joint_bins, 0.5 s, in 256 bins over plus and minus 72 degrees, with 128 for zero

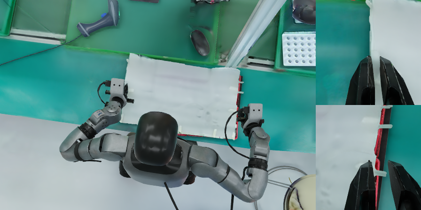R joints 29 -60 -24 -18 64 38 21, 210 -288 65, 65 28 -71, 19 -96 -20, 18. L joints 9 58 -14 -39 -73 25 43, 245 169 39, 76 -8 -64, 0 -99 12, 9. Camera -43 -5 1529, 15 2 -99, 15 -99 0

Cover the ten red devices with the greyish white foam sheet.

130 118 131 147 118 119 162 36 128 128 128 128 128 128 128 0
